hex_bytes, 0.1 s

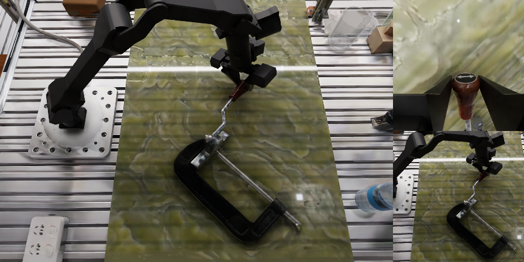R 136 673 416, 24 94 -23, 71 -33 -62, 39. Camera 709, -1 93 37, 100 1 0

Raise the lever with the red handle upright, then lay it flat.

7F180A7D480181181694E
